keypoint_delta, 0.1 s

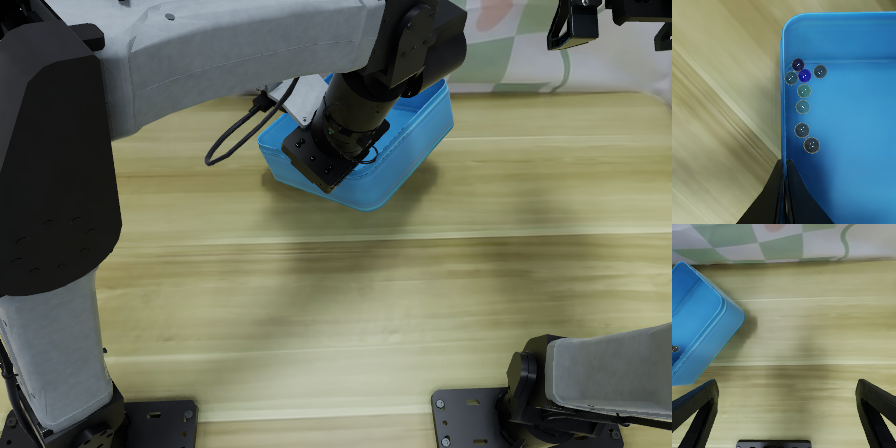R 251 264 360, -3 90 44, 100 2 3, 98. L -9 437 341, -24 95 22, 62 -2 78, 3. Camera 557, 2 85 52, 100 -3 0

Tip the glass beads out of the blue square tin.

R500500500 L486473513545509481555512485
